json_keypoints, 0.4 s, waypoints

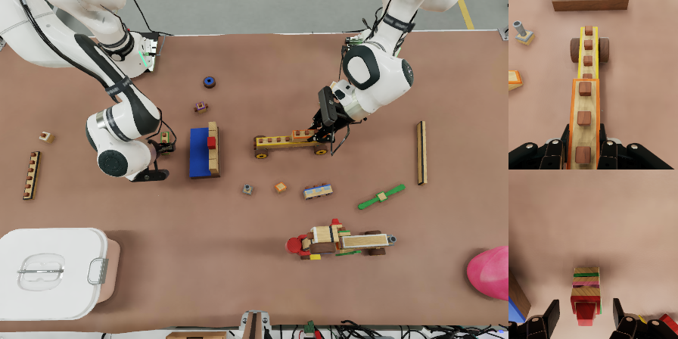R 403 -336 50, -54 -3 -84, 7 -100 -1, 63. L 389 210 99, 6 -55 -83, -100 -5 -3, 32. Camera 830 28 933, -35 -2 -94, 0 100 -2
{"right": {"points": [467.8, -332.9, 151.3, 400.5, -294.6, 50.6, 406.3, -377.8, 49.6]}, "left": {"points": [382.0, 276.7, 198.3, 362.6, 208.9, 97.8, 414.7, 211.7, 99.4]}}

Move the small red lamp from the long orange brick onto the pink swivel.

{"right": {"points": [467.7, -333.0, 151.3, 400.3, -294.3, 50.6, 406.2, -378.2, 49.6]}, "left": {"points": [382.0, 282.6, 196.5, 377.6, 217.9, 95.0, 397.5, 219.0, 95.4]}}
